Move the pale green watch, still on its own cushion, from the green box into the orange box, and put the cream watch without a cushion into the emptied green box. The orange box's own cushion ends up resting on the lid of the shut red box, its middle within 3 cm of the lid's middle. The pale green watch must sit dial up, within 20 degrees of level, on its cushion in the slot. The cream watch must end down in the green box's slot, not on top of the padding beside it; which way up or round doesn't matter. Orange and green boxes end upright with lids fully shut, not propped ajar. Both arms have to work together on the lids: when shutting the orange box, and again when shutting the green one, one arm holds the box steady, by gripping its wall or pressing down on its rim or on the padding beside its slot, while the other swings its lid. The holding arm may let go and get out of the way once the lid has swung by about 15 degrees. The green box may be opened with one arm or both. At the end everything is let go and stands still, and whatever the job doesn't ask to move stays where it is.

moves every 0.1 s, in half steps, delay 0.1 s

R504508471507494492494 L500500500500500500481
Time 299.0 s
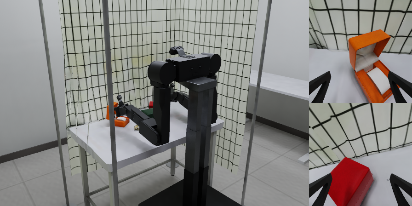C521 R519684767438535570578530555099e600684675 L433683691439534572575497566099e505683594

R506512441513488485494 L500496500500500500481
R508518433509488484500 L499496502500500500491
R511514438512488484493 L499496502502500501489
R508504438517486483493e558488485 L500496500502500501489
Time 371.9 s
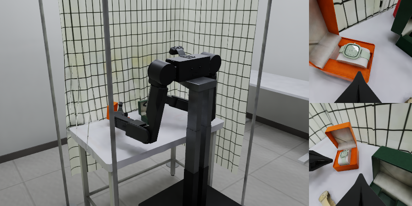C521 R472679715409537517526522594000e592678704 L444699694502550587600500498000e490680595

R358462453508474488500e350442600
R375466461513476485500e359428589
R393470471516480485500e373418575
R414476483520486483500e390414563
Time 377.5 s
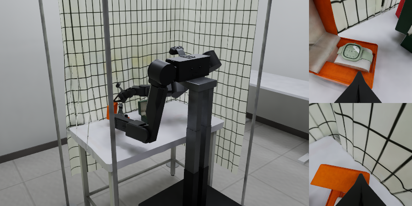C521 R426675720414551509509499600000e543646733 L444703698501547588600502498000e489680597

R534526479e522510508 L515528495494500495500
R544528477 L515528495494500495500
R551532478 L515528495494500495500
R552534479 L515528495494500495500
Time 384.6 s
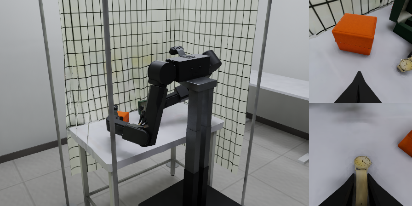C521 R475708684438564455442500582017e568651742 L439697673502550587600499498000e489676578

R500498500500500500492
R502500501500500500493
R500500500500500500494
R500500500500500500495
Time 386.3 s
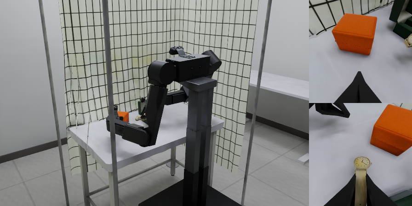C521 R478694694425565486481500598014e580656740 L439697673502550587600499498000e489676578

R525480535499534502500
R524480539502538501500
R525484535500536500500
R522486530499534502500
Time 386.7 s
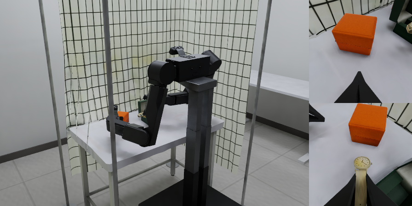C521 R483692702424565507509499600014e584660736 L439697673502550587600499498000e489676578

R518490531499536502500
R513494525497536503500
R510494519497534503500
R513500522499534502500
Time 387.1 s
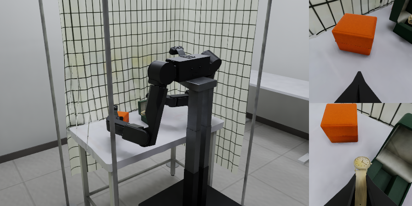C521 R487692709429565528536499593014e585665731 L439697673502550587600499498000e489676578

R512500529499536502500
R512504529497536500500
R506504518500520500500
R504506517500518500500
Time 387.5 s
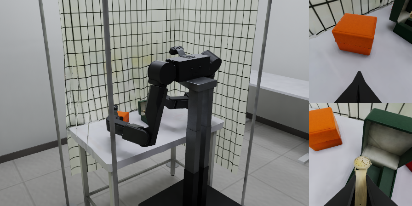C521 R489691714436564543555500583014e583669726 L439697673502550587600499498000e489676578

R510504525500524500500
R508506518498522499500
R504504511500512500500
R501502511500510500500
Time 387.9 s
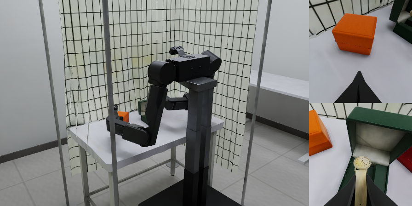C521 R491692718443564551566499575014e581670724 L439697673502550587600499498000e489676578

R505504515500516500500
R504502514500516500500
R505504512498516499500e501516474
R507502517500516500500e505518470
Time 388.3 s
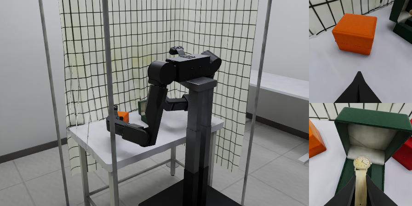C521 R493692721449563558575499567014e580671721 L439697673502550587600499498000e489676578

R506508508497510500500
R502504504
R499498507
R500498506
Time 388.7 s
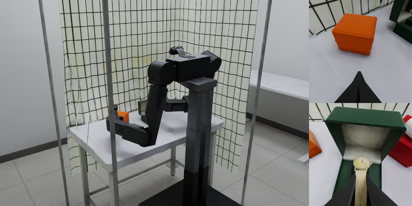C521 R493693721451564559576499565014e580673718 L439697673502550587600499498000e489676578

R500498506
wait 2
R498506496500502500500
R498514487500504500500
R497522482
R497528479498502499500e507522456
R501534487e513522458
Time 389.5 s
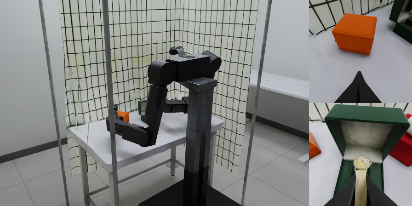C521 R493696720451564560577499563014e580675715 L439697673502550587600499498000e489676578

R502534491
R501532496
R501530498
R501528496
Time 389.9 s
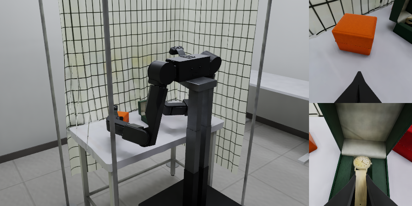C521 R493702720452563561578499562014e582677710 L439697673502550587600499498000e489676578

R501526493
R498516493
R499512492
R498506493499500502518
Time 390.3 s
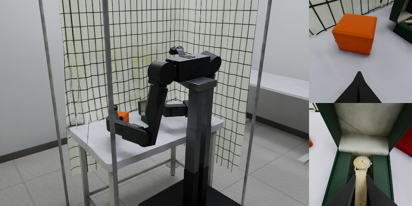C521 R493704720452563561578499562017e583678709 L439697673502550587600499498000e489676578

R500504494497500500518
R499504492497500500512
R498504493
R499504492
